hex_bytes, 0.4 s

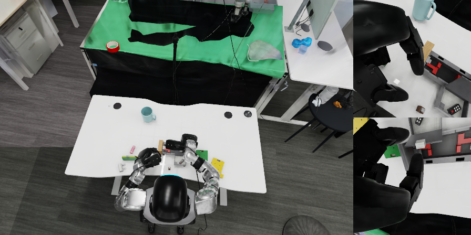R 53 1118 452, -21 94 -26, -14 24 96, 29, tips -10 65 131, -8 104 129, -48 45 63. L -85 1149 395, 61 78 -9, -12 -3 -99, 34, tips 5 -67 132, 5 -106 131, -40 -46 63. Camera 1255, 1 86 51, 100 -2 0

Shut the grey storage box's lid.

87083D84485E88B89DA5E80080080080080080080080080080080080080080080099B800800800800800800800800800
